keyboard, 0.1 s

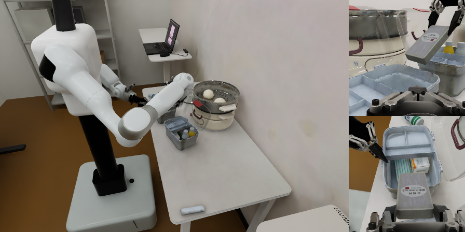R -19 648 959, -21 81 54, 93 -1 37, 57. L -132 724 1073, 89 19 -41, -42 1 -91, 0. Camera 822, 0 59 80, 100 0 0

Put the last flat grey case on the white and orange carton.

R> a3 w8 k1 q1 x12
